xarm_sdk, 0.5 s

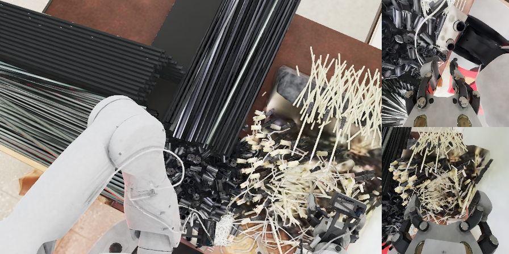R 461 -241 248, 81 13 -57, 18 -98 3, 120. L 174 51 77, 7 -11 -99, -89 -46 -1, 23. Camera 224 31 1216, 20 14 -97, 56 -83 0
right.set_servo_cartesian([460.8, -240.8, 247.7, 176.8, -54.9, 12.7])
right.set_gripper_position(850)
left.set_servo_cartesian([173.7, 51.4, 76.5, -179.5, -7.7, -62.4])
left.set_gripper_position(163)

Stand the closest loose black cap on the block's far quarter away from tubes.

left.set_servo_cartesian([173.1, 57.0, 63.1, -179.7, -7.8, -62.2])
left.set_gripper_position(161)
